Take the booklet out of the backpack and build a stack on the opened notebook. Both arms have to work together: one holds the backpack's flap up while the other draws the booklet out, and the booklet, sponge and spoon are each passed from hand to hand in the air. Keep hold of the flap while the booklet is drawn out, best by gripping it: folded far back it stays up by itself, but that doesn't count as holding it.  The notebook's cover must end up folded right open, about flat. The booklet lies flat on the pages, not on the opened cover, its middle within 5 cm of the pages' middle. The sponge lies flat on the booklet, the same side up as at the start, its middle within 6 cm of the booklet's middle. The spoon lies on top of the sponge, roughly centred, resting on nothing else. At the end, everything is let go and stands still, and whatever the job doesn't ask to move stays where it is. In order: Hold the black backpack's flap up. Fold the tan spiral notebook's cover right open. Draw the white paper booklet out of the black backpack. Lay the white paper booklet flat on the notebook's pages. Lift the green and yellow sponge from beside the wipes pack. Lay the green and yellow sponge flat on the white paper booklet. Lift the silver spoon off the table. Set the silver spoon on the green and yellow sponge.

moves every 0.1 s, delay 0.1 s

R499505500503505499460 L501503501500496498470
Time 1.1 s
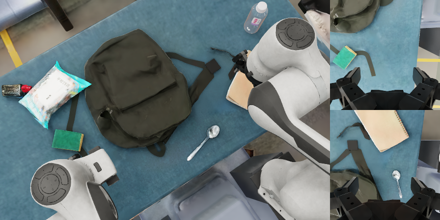C579 R561720310499600499556500417085e627636211 L455720242498600499554500416085e522635145

R498511501505509499460 L503507503500492495470
R496523502511520497460 L505514506501482490474
R496535502516528495460 L508521509501474485482
R497543501519534494462 L508527511501468482491
R499547501521536493472 L507531513501465480500
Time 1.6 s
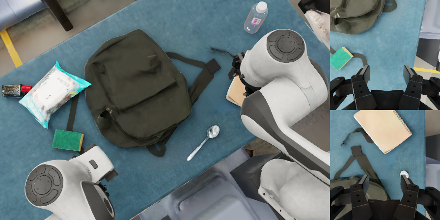C579 R558725311501600508539507408048e624636210 L457723243507600501566496425055e520634147

R501547502522537493482 L507532515501464480500
R502546504522538493492 L506532516501463480500
R501545505522538494500 L507533516501463481500
R499545506522539494500 L507534515501462481500
R498546506522538494500 L508534514501462481500
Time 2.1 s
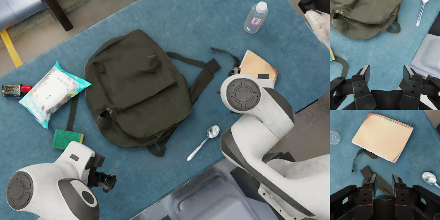C579 R556741311518594529496530405025e611637205 L460732248530595511588477459055e514631155

R496546506521538494500 L508534512501462481500
R494546506521538495500 L507533512501462481500
R491545506520538496500 L507533511501462481500
R488545506520538497500 L507533511501463481500
R486545506519538498500 L508533510500463481500
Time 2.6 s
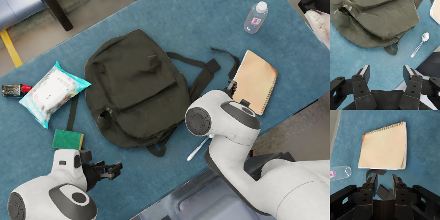C579 R556757312543581541459557429025e588637210 L464742253543585530589455499055e509629160

R490545506517535498500e413537509 L508533510500463481500
R494544507516532497500e409558486 L509533511500463481500
R506547509513524495500e415565479 L509533511500463481500
R518549514511515493500 L509534511499464480500
R523542516509507493500 L509534510499464480500
